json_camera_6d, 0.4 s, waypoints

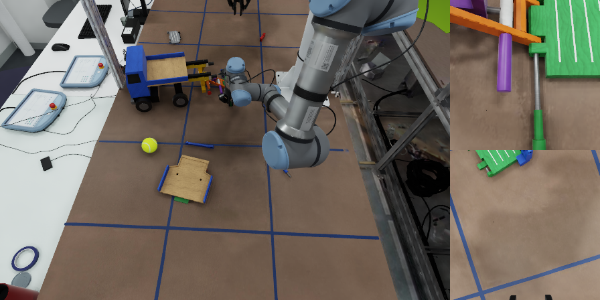R 72 -761 1457, 0 58 82, -94 -29 20, 32. L 29 -243 1370, -5 35 94, 98 -16 11, 13. Camera 998, 0 -57 -82
{"right": {"position": [0.072, -0.761, 1.457], "rotation": [-0.351, 0.766, -0.538, -0.936, -0.287, 0.203], "gripper": 0.032}, "left": {"position": [0.029, -0.243, 1.370], "rotation": [-0.185, -0.925, 0.331, 0.981, -0.158, 0.109], "gripper": 0.013}}

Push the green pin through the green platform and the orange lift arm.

{"right": {"position": [0.072, -0.761, 1.457], "rotation": [-0.351, 0.766, -0.539, -0.936, -0.287, 0.203], "gripper": 0.032}, "left": {"position": [0.027, -0.255, 1.379], "rotation": [-0.193, -0.923, 0.332, 0.980, -0.164, 0.114], "gripper": 0.000}}
